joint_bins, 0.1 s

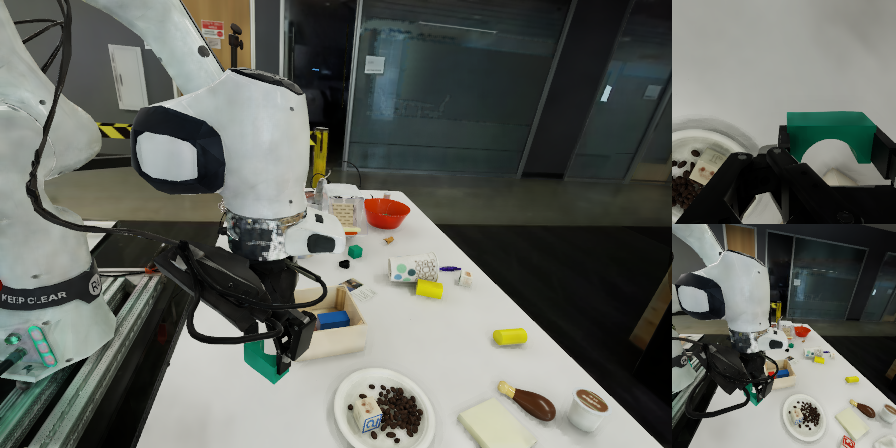R joints -10 -13 -17 -160 -7 149 -64, 340 -165 116, 0 0 -100, -70 72 0, 60. Camera 351 -505 463, 18 90 -40, 98 -16 9

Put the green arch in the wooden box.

134 131 129 132 130 127 119 57
